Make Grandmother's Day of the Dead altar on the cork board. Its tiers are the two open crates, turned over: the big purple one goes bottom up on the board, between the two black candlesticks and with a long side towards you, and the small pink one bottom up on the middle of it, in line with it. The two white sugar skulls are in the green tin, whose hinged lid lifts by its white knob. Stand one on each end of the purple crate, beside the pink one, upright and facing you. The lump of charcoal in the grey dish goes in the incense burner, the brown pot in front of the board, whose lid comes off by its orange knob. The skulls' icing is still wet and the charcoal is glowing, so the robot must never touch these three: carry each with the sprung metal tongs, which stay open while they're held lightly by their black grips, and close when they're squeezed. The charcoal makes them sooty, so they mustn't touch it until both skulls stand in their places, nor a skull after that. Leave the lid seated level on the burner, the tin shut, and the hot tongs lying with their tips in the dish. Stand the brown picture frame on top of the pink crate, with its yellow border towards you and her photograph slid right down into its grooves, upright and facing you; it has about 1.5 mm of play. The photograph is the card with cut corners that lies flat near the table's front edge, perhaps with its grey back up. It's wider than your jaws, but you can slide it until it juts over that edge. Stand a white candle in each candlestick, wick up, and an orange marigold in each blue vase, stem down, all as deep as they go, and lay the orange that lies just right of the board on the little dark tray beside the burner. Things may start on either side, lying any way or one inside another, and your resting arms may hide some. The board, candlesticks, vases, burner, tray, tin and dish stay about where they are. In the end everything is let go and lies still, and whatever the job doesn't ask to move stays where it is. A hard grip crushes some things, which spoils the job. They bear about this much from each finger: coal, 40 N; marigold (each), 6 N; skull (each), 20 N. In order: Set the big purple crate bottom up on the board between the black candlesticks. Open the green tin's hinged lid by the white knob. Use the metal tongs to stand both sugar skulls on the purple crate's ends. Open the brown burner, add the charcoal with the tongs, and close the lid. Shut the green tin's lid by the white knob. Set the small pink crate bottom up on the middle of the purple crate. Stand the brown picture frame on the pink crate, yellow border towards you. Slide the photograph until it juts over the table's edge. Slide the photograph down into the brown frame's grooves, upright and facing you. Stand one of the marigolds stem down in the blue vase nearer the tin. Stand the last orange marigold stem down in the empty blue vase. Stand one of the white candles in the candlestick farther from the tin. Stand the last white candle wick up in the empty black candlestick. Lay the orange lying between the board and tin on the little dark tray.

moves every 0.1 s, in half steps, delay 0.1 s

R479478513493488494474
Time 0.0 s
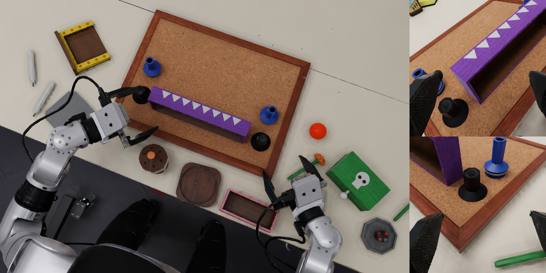C577 R542700282465535587592499538082e538679201 L471688308581534548542523412082e415677245

R459458526488474488474
R443448535483464485486
R438454532481462486500
R439464530479464485500
R440472527479464485500
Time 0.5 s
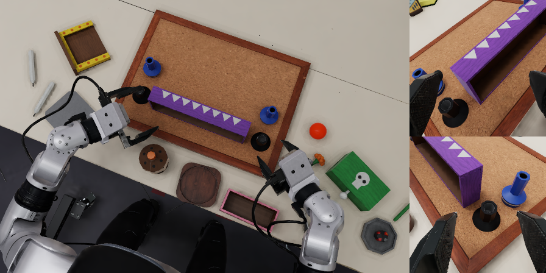C577 R533690289451546575582494557057e544674210 L471688308581534548542523412082e415677245

R444478528478464483500
R449486528478466483500
R451492529477468481500
R452494531478468483500
R471500519485480489500
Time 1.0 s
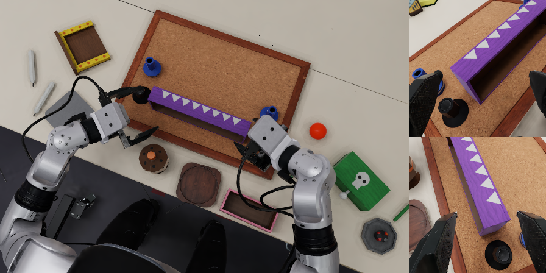C577 R517683297439562548558495581057e546663229 L471688308581534548542523412082e415677245

R477504518486482488500
R475500519489480489500
R472494527490480487500
R487498516492488492500
R491500515495490493500
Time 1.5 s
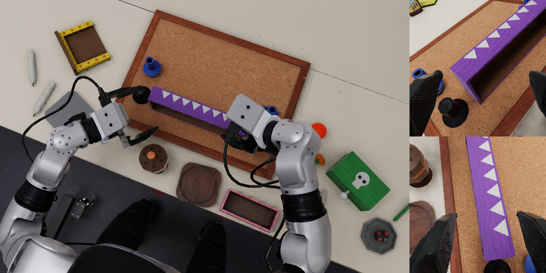C577 R511684300437571533546499589057e541657240 L471688308581534548542523412082e415677245

R491498515497490493500
R485494517497490493500
R489494515498492494500
R491494515498492494500
R491494515498492494500
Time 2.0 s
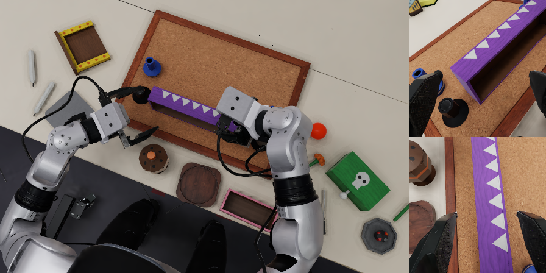C577 R508685302437574526540502592057e538655244 L471688308581534548542523412082e415677245

R489494515500490494500
R494494511500494496500
R499492507
R500490506e503484503
R500488506e503484503
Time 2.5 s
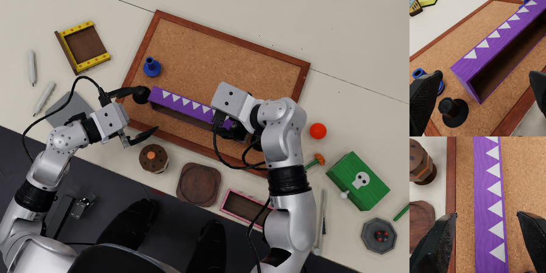C577 R506686303438576521536503593057e535653247 L471688308581534548542523412082e415677245

R498488505
R498488505
R500488506
R500490504
R502494504
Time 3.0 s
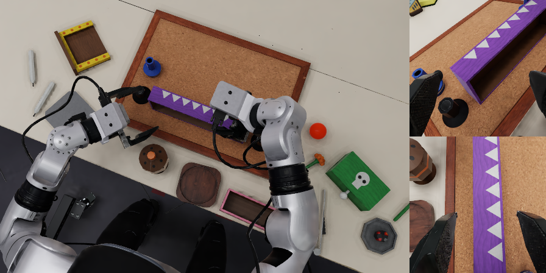C577 R506685304439576522535502594057e535651248 L471688308581534548542523412082e415677245

R501498502
hold
hold
hold
R489518505
R482530508501498497500
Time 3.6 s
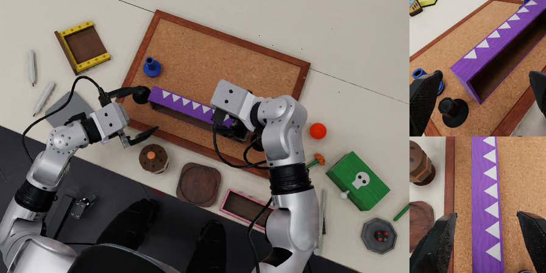C577 R506685304439576522536501593057e535651248 L471688308581534548542523412082e415677245

R480536508
R489532505
R491528504
R493526503
R492524501
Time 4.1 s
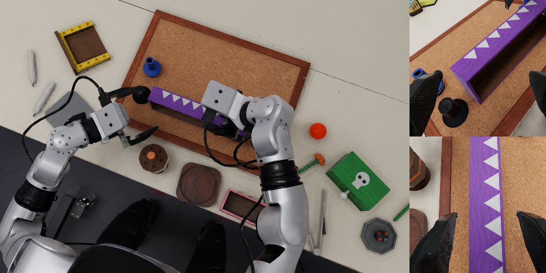C577 R502689306439576522535500594057e532653249 L471688308581534548542523412082e415677245

R494522500501500497500
R492522501
R490520502
R490520502
R497516499
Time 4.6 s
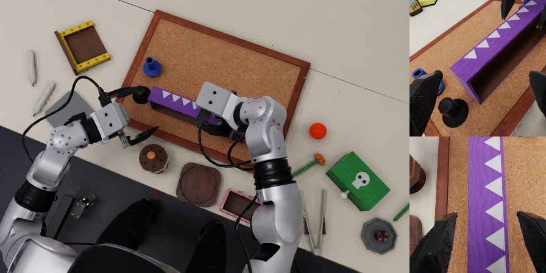C577 R500693307439576523535499594057e530654250 L471688308581534548542523412082e415677245

R499512498
R501508497
R501508497
R498508496
R498508496
